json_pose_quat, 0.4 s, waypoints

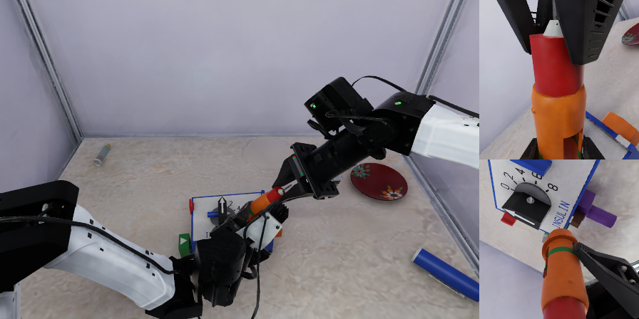R 243 -67 241, 13 62 -78, -86 -32 -40, 26. L 249 -17 176, 94 -34 -7, -32 -74 -60, 32. Camera -169 10 665, 77 0 -64, 0 -100 0
{"right": {"position": [0.243, -0.067, 0.241], "rotation": [0.316, -0.803, 0.493, 0.113], "gripper": 0.026}, "left": {"position": [0.249, -0.017, 0.176], "rotation": [0.099, -0.644, 0.349, -0.674], "gripper": 0.032}}

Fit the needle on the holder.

{"right": {"position": [0.244, -0.068, 0.240], "rotation": [0.314, -0.803, 0.494, 0.109], "gripper": 0.021}, "left": {"position": [0.249, -0.018, 0.173], "rotation": [0.162, -0.632, 0.290, -0.700], "gripper": 0.000}}
